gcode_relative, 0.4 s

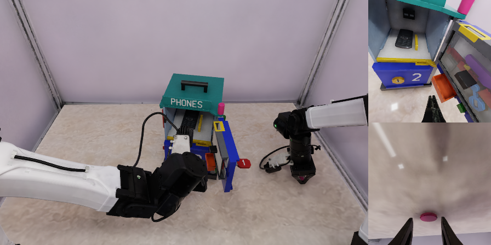R 303 -384 18, -6 -30 -95, 98 -18 0, 39. L 226 -23 193, 84 -40 -37, -33 -91 25, 0. Camera -174 19 664, 76 -2 -65, -2 -100 0

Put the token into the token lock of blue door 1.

T1 G91 G1 X0.0 Y1.1 Z-0.1 A0.0 B0.0 C0.0 S38.5
T2 G91 G1 X0.1 Y-0.3 Z1.6 A0.1 B-0.2 C0.0 S0.0
